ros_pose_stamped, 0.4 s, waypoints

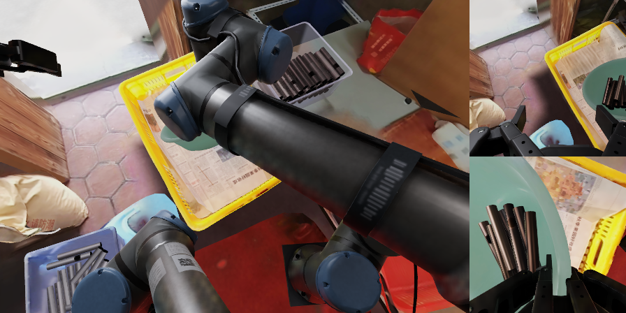R 405 -15 208, -12 -12 -99, -72 -67 17, 10. L 381 320 441, 49 1 -87, -1 -100 -2, 87. Camera 79 0 752, 38 -5 -92, -6 -100 3
right_pose: {position: {x: 0.4050, y: -0.0152, z: 0.2077}, orientation: {x: 0.913, y: -0.400, z: -0.032, w: 0.078}}
right_gripper: {position: 0.0104}
left_pose: {position: {x: 0.3807, y: 0.3200, z: 0.4407}, orientation: {x: -0.967, y: 0.005, z: -0.256, w: 0.007}}
left_gripper: {position: 0.0872}

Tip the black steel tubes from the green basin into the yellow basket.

right_pose: {position: {x: 0.4122, y: -0.0092, z: 0.2293}, orientation: {x: 0.900, y: -0.394, z: -0.073, w: 0.172}}
right_gripper: {position: 0.0000}
